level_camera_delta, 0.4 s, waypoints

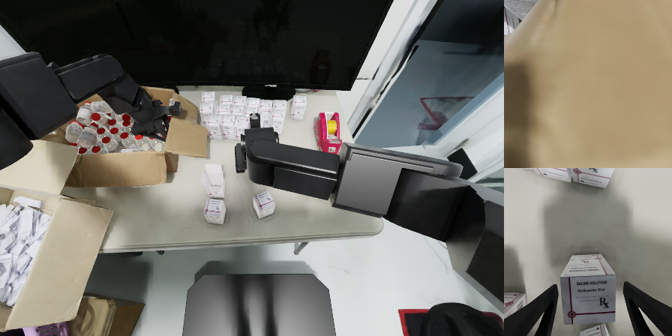R 13 532 314, -1 96 26, 100 -1 8, 65. L -252 526 408, 30 95 -1, -2 -1 -100, 22. Base. Camera 591, 0 87 49, 100 0 0

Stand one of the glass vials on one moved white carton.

R498500499500500500502 L500500500500500500494 B500500500
